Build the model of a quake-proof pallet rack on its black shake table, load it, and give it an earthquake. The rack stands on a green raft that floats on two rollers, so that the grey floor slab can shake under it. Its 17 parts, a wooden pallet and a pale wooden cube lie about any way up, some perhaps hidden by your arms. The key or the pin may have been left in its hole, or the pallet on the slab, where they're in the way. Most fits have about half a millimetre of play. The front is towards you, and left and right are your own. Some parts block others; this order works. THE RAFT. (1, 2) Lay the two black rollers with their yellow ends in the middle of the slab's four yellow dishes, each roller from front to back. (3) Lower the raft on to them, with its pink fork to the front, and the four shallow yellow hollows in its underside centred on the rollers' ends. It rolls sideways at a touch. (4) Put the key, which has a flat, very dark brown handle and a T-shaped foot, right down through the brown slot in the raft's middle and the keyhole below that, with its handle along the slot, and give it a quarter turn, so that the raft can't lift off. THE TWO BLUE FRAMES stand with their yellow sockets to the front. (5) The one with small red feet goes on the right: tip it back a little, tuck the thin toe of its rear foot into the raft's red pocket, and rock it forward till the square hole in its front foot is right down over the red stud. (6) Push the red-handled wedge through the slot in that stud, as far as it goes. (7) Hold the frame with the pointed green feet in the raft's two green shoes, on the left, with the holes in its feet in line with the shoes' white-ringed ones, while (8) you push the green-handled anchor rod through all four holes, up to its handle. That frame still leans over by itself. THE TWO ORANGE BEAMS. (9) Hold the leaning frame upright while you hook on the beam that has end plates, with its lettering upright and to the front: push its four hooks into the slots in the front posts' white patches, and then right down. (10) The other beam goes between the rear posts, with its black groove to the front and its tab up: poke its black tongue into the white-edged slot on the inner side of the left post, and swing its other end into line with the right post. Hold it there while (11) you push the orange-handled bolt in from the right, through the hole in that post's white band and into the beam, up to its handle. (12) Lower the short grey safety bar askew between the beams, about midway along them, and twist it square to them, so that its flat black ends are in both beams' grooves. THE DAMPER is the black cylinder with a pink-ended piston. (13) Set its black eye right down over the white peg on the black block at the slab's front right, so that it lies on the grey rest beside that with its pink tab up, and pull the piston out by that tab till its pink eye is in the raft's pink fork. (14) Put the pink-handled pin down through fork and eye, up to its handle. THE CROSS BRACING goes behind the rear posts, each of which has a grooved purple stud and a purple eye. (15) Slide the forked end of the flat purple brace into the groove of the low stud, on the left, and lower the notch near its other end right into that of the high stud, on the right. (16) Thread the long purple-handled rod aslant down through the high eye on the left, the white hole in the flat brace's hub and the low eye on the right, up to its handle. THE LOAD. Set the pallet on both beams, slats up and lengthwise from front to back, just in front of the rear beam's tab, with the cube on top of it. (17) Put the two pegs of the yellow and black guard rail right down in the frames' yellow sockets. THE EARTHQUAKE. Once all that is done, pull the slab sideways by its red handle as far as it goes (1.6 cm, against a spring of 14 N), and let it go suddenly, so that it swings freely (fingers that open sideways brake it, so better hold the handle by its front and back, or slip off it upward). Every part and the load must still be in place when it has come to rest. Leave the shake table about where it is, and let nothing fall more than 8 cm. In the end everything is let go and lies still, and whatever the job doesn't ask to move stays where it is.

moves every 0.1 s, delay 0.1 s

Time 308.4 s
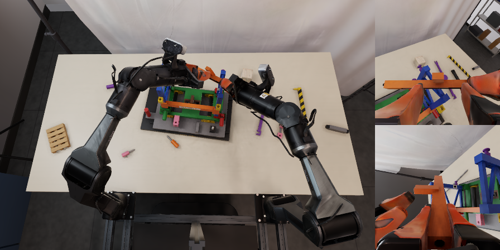C570 R523660341435540565545589490020 L506654347573554541565461435045

L500503505
L500504504
L500503503
L500503502
L500502501
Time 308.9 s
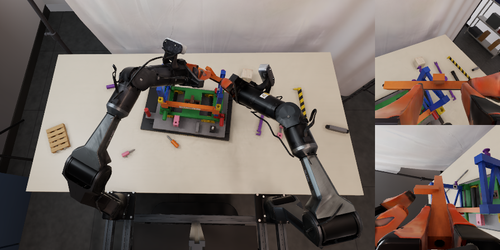C570 R523660341435540565545589490020 L506655348574553541565460436045

hold
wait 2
L505504504501500501500
L512507508502500501500
L517509511
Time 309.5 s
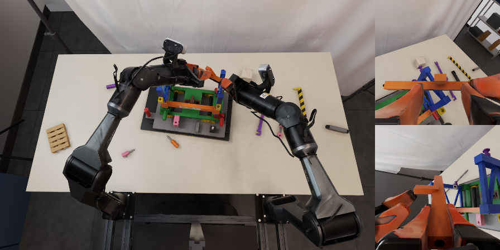C570 R523660341435540565545589490020 L507655348573554541565460436045

L520509511
L517507507
L514505504500501500500
L509501501
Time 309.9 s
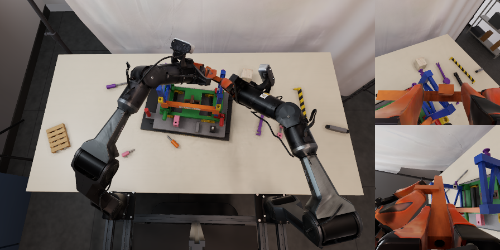C570 R523660341435540565545589490020 L512661353573554542566460437045

L505497500
L503495498
L503495497
L503496497502501501460
